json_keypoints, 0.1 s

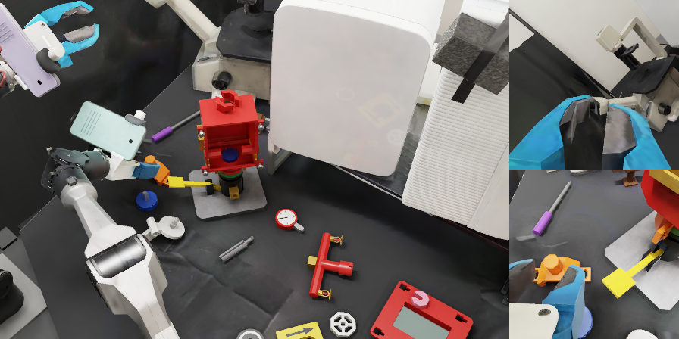R 394 188 81, 75 4 -66, 6 -100 1, 41. L 427 295 411, 100 -9 -5, -9 -67 -74, 22. Camera -191 -482 1119, 53 34 -78, 54 -84 0
{"right": {"points": [304.2, 183.2, 160.5, 392.1, 218.7, 80.8, 395.7, 157.4, 81.1]}, "left": {"points": [307.5, 305.7, 416.8, 424.9, 281.2, 395.8, 428.8, 309.1, 426.9]}}

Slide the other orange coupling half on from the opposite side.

{"right": {"points": [308.6, 189.3, 158.6, 397.4, 226.9, 80.7, 402.1, 165.0, 80.9]}, "left": {"points": [307.5, 305.6, 416.5, 424.9, 280.9, 395.4, 428.8, 309.3, 427.0]}}
